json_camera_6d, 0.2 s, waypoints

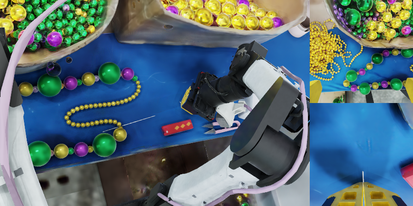R 75 -1 1014, -57 21 80, -31 85 -44, 0. L -273 -61 544, -46 -15 88, 89 -15 43, 94. Camera 865, 39 -31 -87
{"right": {"position": [0.075, -0.001, 1.014], "rotation": [0.765, 0.491, 0.416, -0.306, 0.846, -0.436], "gripper": 0.000}, "left": {"position": [-0.273, -0.061, 0.544], "rotation": [-0.072, -0.977, -0.199, 0.887, -0.153, 0.435], "gripper": 0.094}}

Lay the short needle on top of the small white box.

{"right": {"position": [0.093, -0.007, 0.994], "rotation": [0.771, 0.484, 0.413, -0.293, 0.846, -0.445], "gripper": 0.000}, "left": {"position": [-0.273, -0.061, 0.543], "rotation": [-0.071, -0.977, -0.199, 0.887, -0.153, 0.435], "gripper": 0.094}}
